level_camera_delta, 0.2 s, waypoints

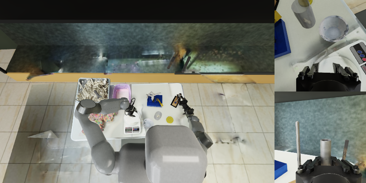R 420 1359 590, -33 13 93, 94 0 34, 25. L -29 1347 374, 38 92 -7, -40 10 -91, 40. Camera 1448, -1 91 42, 100 1 0

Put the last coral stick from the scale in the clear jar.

R501500500500500501475 L445515510512538530501
